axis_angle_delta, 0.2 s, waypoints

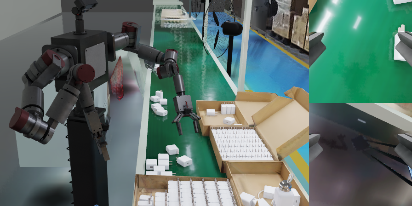R 312 -473 157, 28 -1 -96, 63 -75 20, 82. L 528 17 77, 35 -42 -84, -72 -70 5, 81. Camera 941 -1613 857, -32 88 -34, 94 35 0

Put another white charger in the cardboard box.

right position: 0.0 0.0 0.0; rotation: -0.51 -0.73 -0.45 0.1
left position: -4.7 -4.7 -1.5; rotation: 0.48 -0.09 -0.87 5.1; gripper: 8.3
